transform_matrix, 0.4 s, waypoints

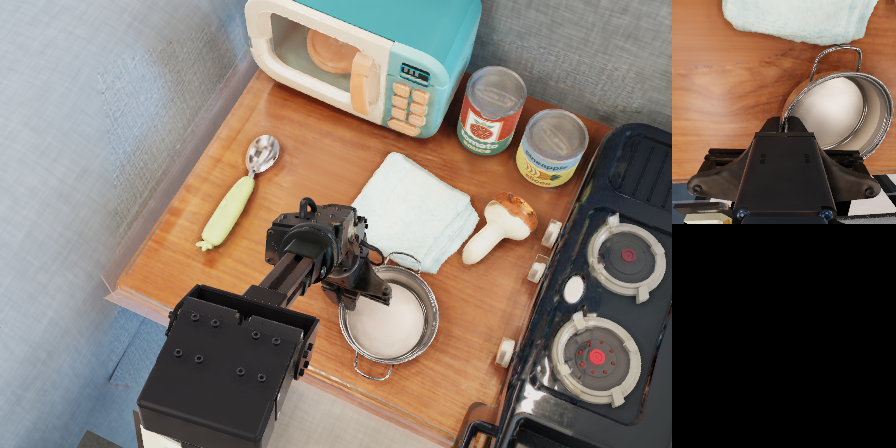R 274 19 41, 4 -9 -100, 1 -100 9, 7. Camera -16 -98 888, 38 17 -91, 41 -91 0
matrix: 0.999 0.008 0.038 0.274 0.011 -0.996 -0.089 0.019 0.038 0.090 -0.995 0.041; gripper: 0.007

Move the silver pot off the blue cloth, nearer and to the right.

matrix: 1.000 0.002 0.001 0.268 0.002 -0.995 -0.101 0.017 0.001 0.101 -0.995 0.029; gripper: 0.000
